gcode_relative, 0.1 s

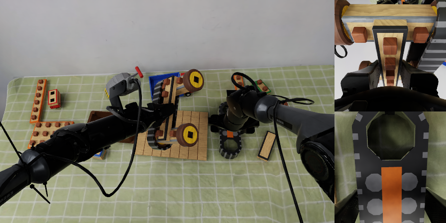R 384 -159 15, 17 -2 -99, -7 -100 0, 75. L 332 30 221, 55 -75 -36, 33 59 -74, 31. Camera 13 -3 711, 54 5 -84, 1 -100 -5

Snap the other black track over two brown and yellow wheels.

T1 G91 G1 X-0.2 Y0.1 Z2.8 A0.0 B0.0 C0.0 S49.5
T2 G91 G1 X0.0 Y0.0 Z0.0 A0.0 B0.0 C0.0 S17.7
